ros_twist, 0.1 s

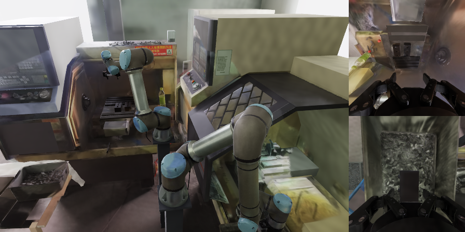R 449 -487 152, 0 1 -100, 2 100 1, 88. L -393 880 615, 0 58 -81, -100 0 1, 83. Camera -108 -1063 1223, 13 88 -47, 99 -14 0

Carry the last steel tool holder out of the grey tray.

right_twist: {linear: {x: 0.003, y: -0.001, z: -0.031}, angular: {x: 0.00, y: 0.00, z: 0.00}}
right_gripper: {position: 0.088}
left_twist: {linear: {x: 0.000, y: 0.000, z: 0.000}, angular: {x: 0.00, y: 0.00, z: 0.00}}
left_gripper: {position: 0.084}
